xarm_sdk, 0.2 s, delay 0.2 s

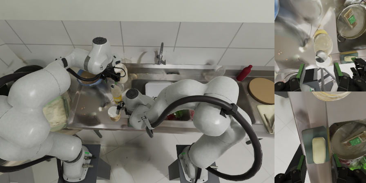R 238 3 85, -1 0 -100, 99 -13 0, 62. L 412 155 286, -1 0 -100, -18 -98 0, 65. Camera -183 -40 1129, 53 2 -85, 1 -100 -2
right.set_servo_cartesian([238.2, 3.1, 85.2, -179.7, 0.3, 82.4])
right.set_gripper_position(579)
left.set_servo_cartesian([412.1, 154.7, 285.8, -179.9, 0.3, -10.5])
left.set_gripper_position(612)

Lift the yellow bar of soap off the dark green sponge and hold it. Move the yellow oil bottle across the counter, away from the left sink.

right.set_servo_cartesian([237.2, -3.1, 78.1, -179.7, 0.3, 81.9])
right.set_gripper_position(580)
left.set_servo_cartesian([412.7, 152.4, 274.4, -180.2, 0.3, 11.0])
left.set_gripper_position(617)
